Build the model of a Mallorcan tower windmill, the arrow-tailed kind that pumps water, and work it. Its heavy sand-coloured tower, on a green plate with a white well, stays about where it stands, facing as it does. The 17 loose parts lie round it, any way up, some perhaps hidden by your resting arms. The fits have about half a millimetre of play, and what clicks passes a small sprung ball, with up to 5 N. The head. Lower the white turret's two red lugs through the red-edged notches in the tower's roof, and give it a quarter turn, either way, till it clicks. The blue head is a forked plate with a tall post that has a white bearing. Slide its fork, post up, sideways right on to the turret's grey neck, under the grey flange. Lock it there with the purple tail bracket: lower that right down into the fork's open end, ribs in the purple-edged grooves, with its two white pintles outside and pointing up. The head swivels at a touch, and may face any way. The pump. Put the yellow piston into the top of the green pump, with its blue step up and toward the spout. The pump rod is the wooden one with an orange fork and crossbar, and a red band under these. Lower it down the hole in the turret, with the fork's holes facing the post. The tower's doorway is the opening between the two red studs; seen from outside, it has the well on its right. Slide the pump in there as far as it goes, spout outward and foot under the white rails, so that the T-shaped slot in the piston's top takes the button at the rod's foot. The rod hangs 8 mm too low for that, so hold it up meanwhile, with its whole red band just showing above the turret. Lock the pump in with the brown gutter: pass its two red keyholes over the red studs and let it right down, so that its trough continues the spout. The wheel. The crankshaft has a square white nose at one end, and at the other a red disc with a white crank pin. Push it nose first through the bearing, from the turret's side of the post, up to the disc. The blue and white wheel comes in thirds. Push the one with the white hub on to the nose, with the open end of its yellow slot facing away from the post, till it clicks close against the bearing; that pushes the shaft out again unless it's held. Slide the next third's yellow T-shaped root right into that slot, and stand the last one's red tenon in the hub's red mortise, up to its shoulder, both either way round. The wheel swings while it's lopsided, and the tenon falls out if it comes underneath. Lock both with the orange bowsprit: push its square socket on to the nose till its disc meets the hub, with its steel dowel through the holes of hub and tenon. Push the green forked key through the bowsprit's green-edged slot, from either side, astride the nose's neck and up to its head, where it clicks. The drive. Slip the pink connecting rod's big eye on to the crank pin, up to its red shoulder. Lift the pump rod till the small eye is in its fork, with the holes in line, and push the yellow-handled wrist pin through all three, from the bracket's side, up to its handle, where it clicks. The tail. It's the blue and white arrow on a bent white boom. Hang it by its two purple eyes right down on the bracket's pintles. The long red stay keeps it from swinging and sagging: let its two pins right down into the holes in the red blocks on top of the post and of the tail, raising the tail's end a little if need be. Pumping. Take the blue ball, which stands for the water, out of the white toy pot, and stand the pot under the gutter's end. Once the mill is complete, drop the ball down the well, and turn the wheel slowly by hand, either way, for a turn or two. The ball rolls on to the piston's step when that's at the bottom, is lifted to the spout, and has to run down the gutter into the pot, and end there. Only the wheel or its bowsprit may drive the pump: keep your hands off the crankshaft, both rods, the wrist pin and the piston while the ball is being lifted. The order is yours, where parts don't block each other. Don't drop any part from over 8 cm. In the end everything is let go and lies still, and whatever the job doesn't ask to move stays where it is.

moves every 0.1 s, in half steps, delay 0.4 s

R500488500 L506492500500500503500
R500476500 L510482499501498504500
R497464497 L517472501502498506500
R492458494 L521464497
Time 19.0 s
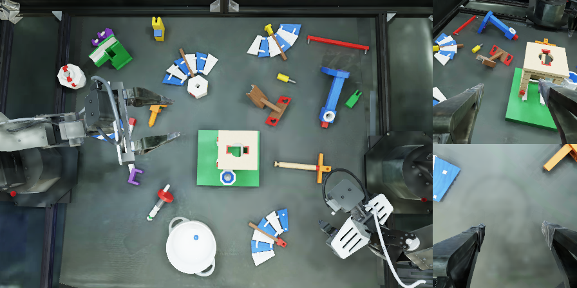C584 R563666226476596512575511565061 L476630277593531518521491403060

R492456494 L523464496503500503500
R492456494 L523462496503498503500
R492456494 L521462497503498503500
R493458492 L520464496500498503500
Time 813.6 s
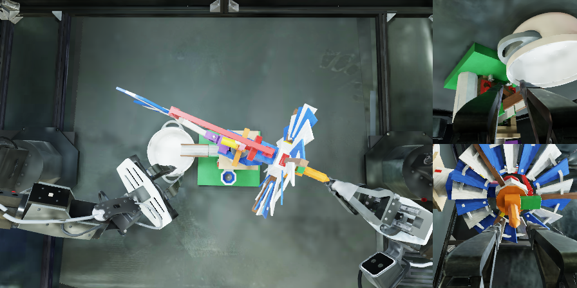C584 R540609247408500539498400495026 L474655249539586532439498579017

R493498504500498500500
R487496506
R484498512
R484498509
R484498506
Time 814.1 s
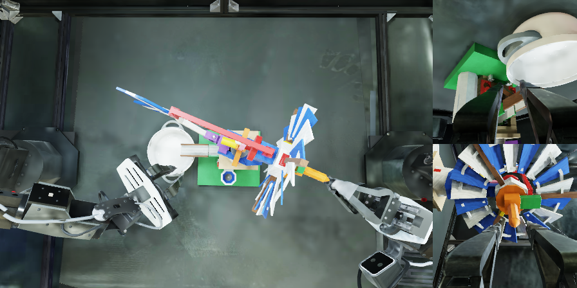C584 R540608247408500539499400496026 L474655249539586532439498579017

R484498503
R489498502
R489498499
R487496498
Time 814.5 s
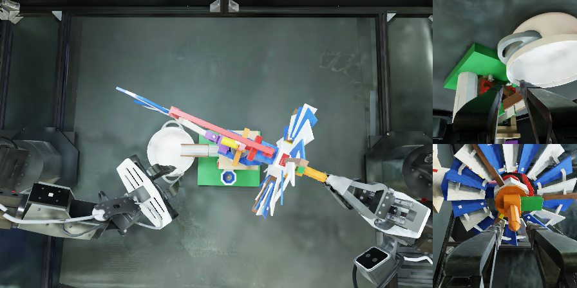C584 R538608249408500539499400496026 L474655249539586532439498579017

R487494501
R487496501
R489494499
R489494499
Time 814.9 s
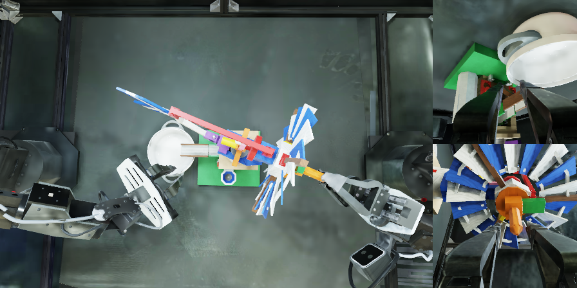C584 R536609250408500538498400495026 L474655249539586532439498579017

R487494501
R487496501
R487494501
R489494499
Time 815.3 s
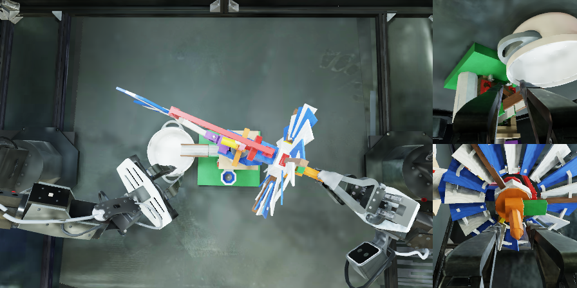C584 R535608250408500539498400495026 L474655249539586532439498579017

R489494499
R489496499
R487496501
R489494499
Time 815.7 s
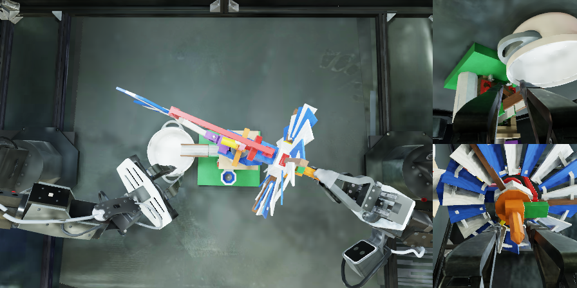C584 R534609251408500539498400495026 L474655249539586532439498579017

R493494498
R495496497
R495496497
R495494497
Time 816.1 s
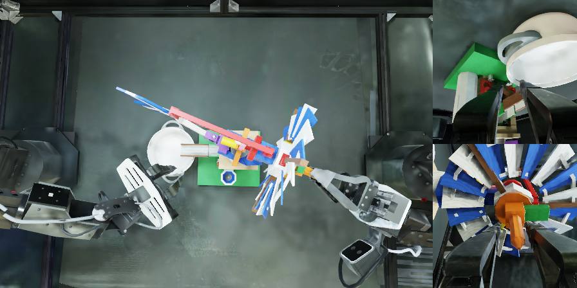C584 R532609252408500539498400495026 L474655249539586532439498579017

R496494498498498501483
R497498497500498500483
R499498498500500500491
hold
hold
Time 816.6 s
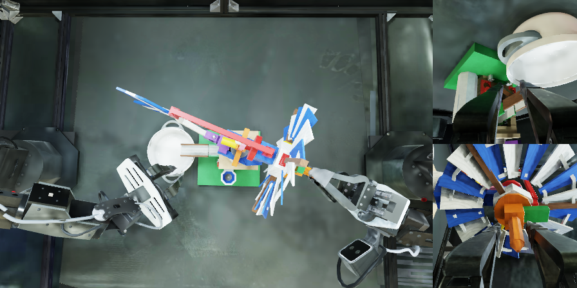C584 R532608251408500538498400495019 L474655249539586532439498579017

hold
R501500502500500500488
hold
hold
hold
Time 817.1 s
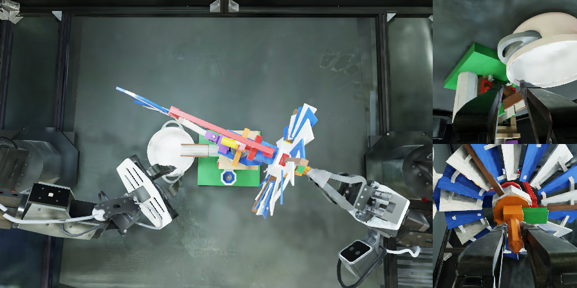C584 R531608251408500538498400496013 L474655249539586532439498579017

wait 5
R500500500512500495490
R500500500523500490490
R500500500529500488490
R500502500531500487490
R500502500531500487490
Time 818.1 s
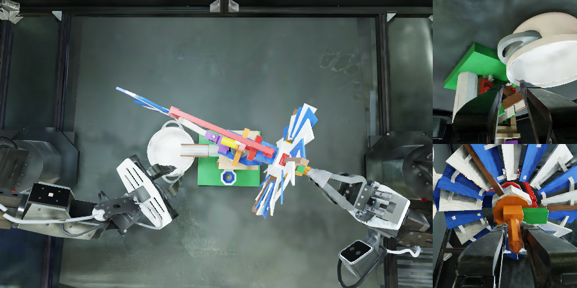C584 R531608251407500538497400494013 L474655249539586532439498579017

R500500500529500488490
R501502502529500488490
R501502502532500488490
R500502500532500488490
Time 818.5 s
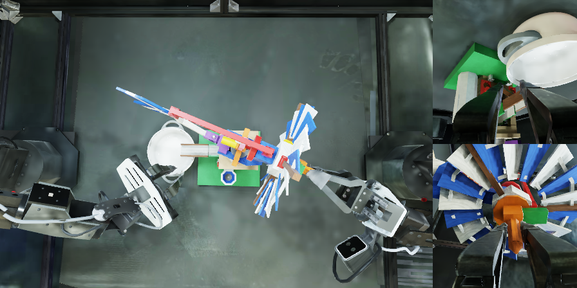C584 R531608251408500538489404475013 L474655249539586532439498579017

R500502500532500488490
R500502500532500488490
R500502500534500487490
R500502500534500487490
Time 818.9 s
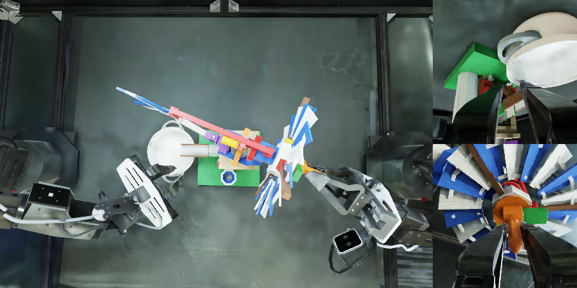C584 R531608251408501538482411457013 L474655249539586532439498579017

R500502500534500487490
R500500500534500487490
R500502500534500487490
R502502499534500487490
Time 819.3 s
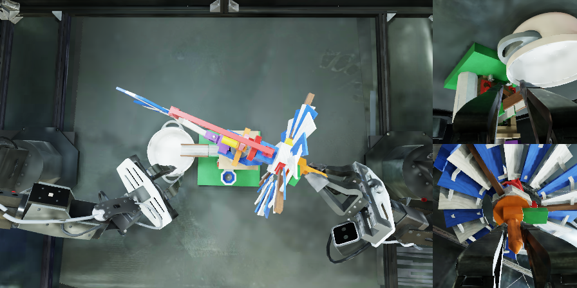C584 R531608251408501539475423441013 L474655249539586532439498579017

R500500500532500488490
R500500500531500487490
R500502500534500487490
R500502500534500487490
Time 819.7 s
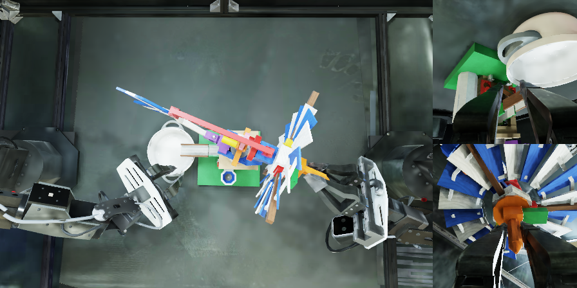C584 R532608251408501539469439427013 L474655249539586532439498579017

R500502500534500487490
R500502500532500488490
R501502502534500487490
R501502502534500487490
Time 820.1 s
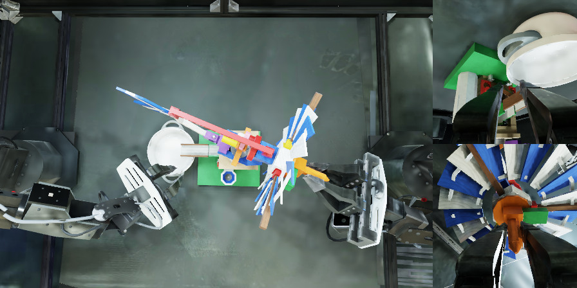C584 R532608251408501539464457417013 L474655249539586532439498579017

R500500500534500487490
R500500500534498487490
R500500500534500487490
R502502499534500487490
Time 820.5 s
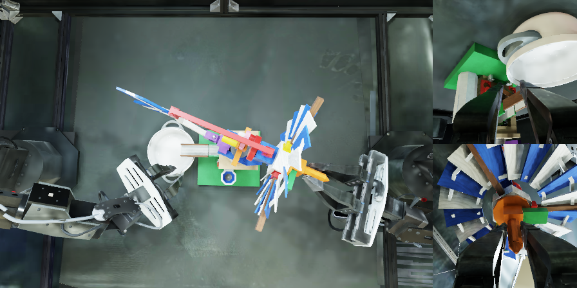C584 R532608252408501539462477411013 L474655249539586532439498579017

R500502500534500487490
R501502502534500487490
R501502502534500487490
R502500499522498492490
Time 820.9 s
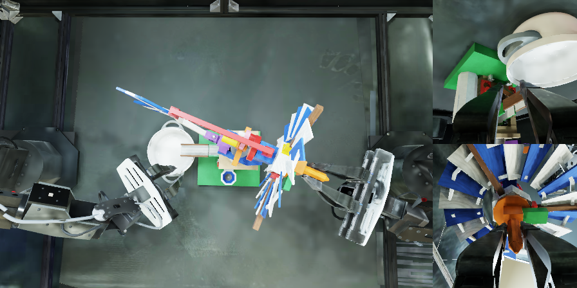C584 R532608252408501539461496408013 L474655249539586532439498579017

R500500500512500495490
R500502500506500498490
hold
R500502500516500494490
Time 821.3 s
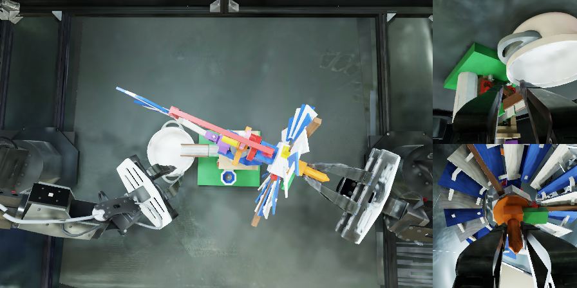C584 R532608252408501540461517409013 L474655249539586532439498579017

R500502500526500490490
R502502499532500488490
R500500500534500487490
R500500500534500487490
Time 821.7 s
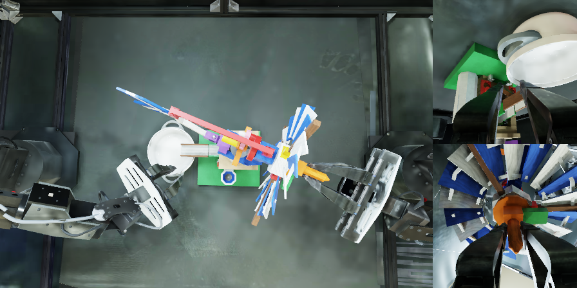C584 R532608252408501540461520410013 L474655249539586532439498579017

R500500500534500487490
R502500499534500487490
R500502500532500485490
R500502500531500487490
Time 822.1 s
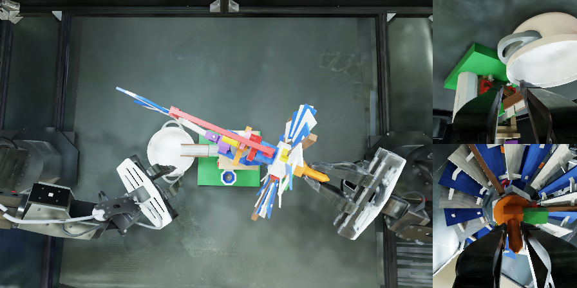C584 R532608252408500540464540416013 L474655249539586532439498579017

R500502500531500487490
R500500500534498487490
R500500500534500487490
R500500500534500487490
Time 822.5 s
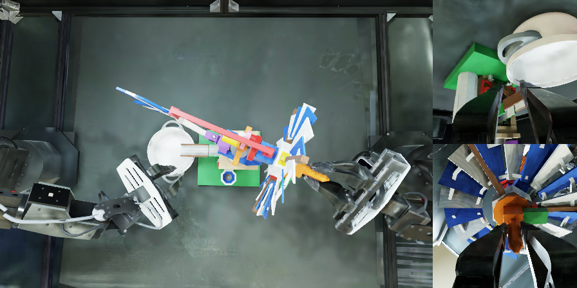C584 R532608252408500540468559426013 L474655249539586532439498579017

R502500499534500487490
R500502500534500487490
R500502500534500487490
R500502500532500485490
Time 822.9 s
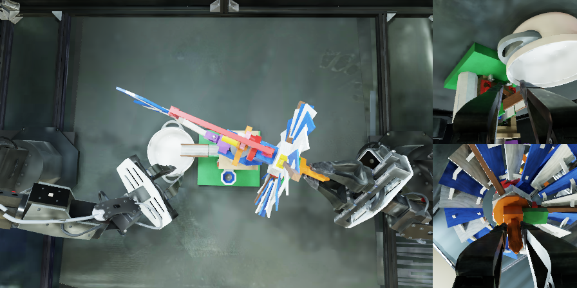C584 R532608252408500540473573437013 L474655249539586532439498579017

R499500498534500487490
R499500498534500487490
R499500498534500487490
R499500498534500487490
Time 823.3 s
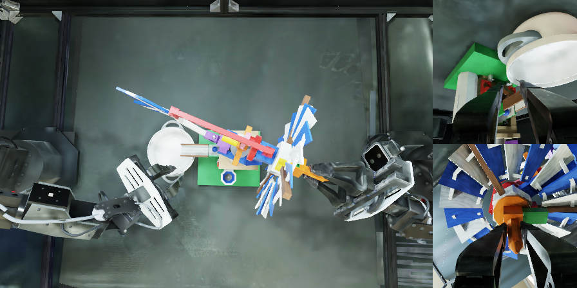C584 R532608252408500540479586453013 L474655249539586532439498579017

R499500498531500487490
R499500498532500485490
R499498498534500487490
R499498498532500488490
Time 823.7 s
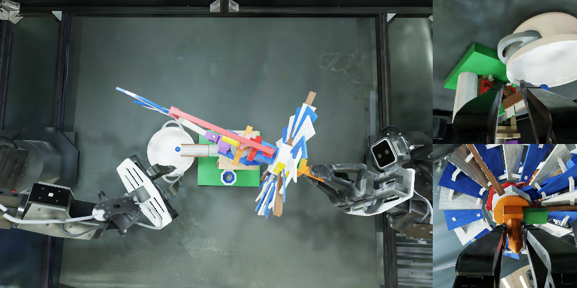C584 R532608252408500540488596474013 L474655249539586532439498579017

R499498498531500487490
R499498498531500487490
R499498498531500487490
R497500500522500492490
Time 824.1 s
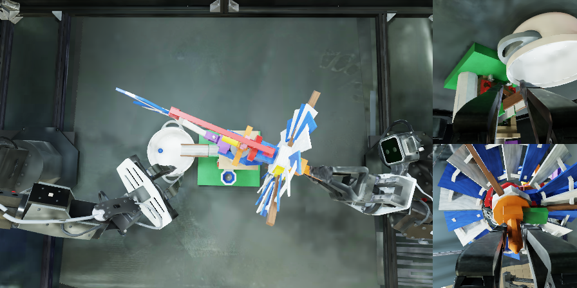C584 R532608252408499540495599491013 L474655249539586532439498579017

R497498497510500496490
R497498497
R497498497
hold
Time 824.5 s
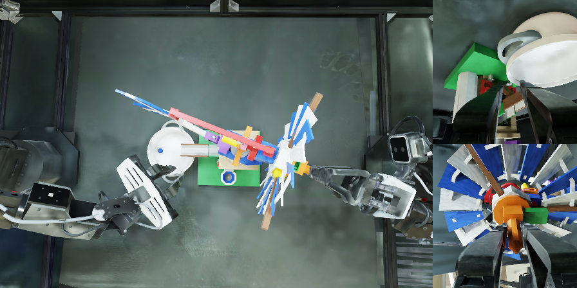C584 R532608253408499540504599511013 L474655249539586532439498579017

R497498497
R497498497
hold
hold
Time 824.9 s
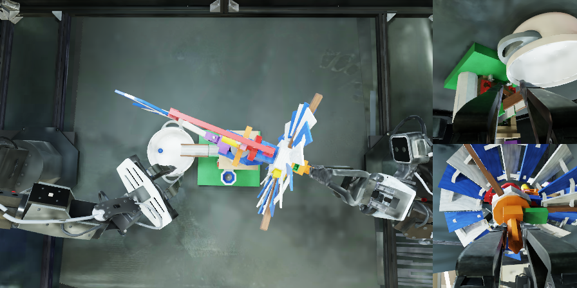C584 R532607253408499540504599512013 L474655249539586532439498579017

hold
R499500498500498500518
R499500498500498500518
R500500500500500500514
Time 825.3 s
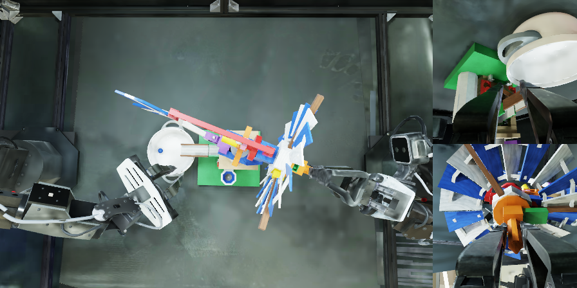C584 R532607253409499540504599512013 L474655249539586532439498579017

hold
hold
hold
hold
R500502500484500506500
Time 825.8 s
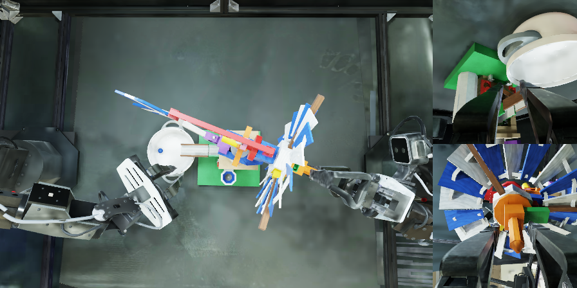C584 R532607252408499540504599513029 L474655249539586532439498579017

R500502500468500512500
R500502500461500516500
R500502500459500517500
R500502500459500517500
R500502500461500516500
R500502500461500516500
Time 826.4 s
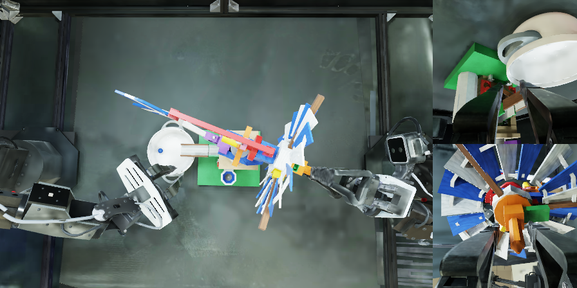C584 R532607252408499540498600497029 L474655249539586532439498579017

R500502500461500516500
R500506500461500516500
R501506502459500517500
R501506502461498516500
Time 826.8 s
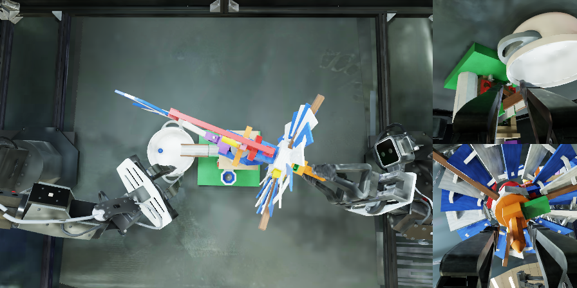C584 R532607252408500540488596474029 L474655249539586532439498579017

R501504502461500516500
R501506502461500516500
R501506502461500516500
R503506500461500516500
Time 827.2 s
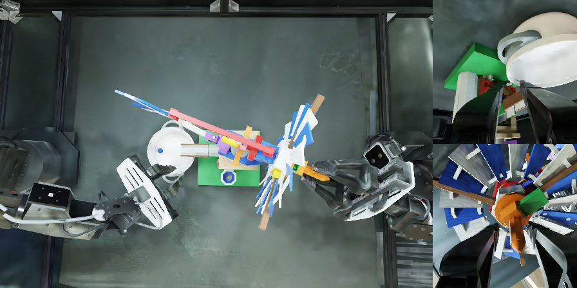C584 R532607252408500540477582447029 L474655249539586532439498579017

R503506500462500517500
R502506499462500517500
R502508499462498514500
R502508496462498514500
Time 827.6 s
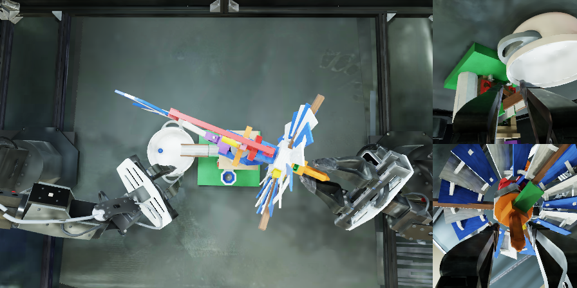C584 R532607252408500540469565430029 L474655249539586532439498579017

R502508496461498516500
R502508496461498516500
R503506497461498516500
R503506497461498516500
